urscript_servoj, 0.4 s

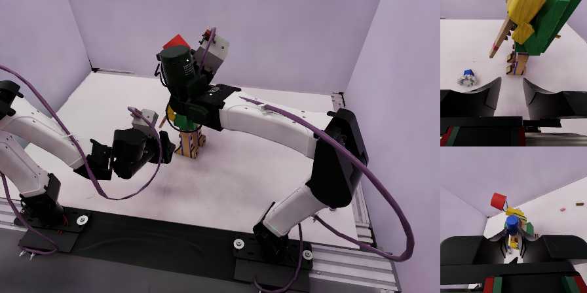R joints 64 71 63 -3 60 38, 283 -51 339, 100 5 -9, 0 -87 -49, 22. L joints -71 82 26 37 -55 -22, 238 39 115, 95 -23 -19, -22 -97 9, 52. Camera -346 -219 727, 70 11 -71, 15 -99 0
servoj([1.1157, 1.2418, 1.1050, -0.0445, 1.0500, 0.6680]) # right
rq_move(195) # right
servoj([-1.2354, 1.4396, 0.4519, 0.6425, -0.9535, -0.3925]) # left
rq_move(113) # left

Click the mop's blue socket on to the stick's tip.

servoj([1.1157, 1.2326, 1.0997, -0.0177, 1.0500, 0.6666]) # right
rq_move(224) # right
servoj([-1.0845, 1.2220, 0.6604, -0.2362, -0.7029, -0.7074]) # left
rq_move(114) # left
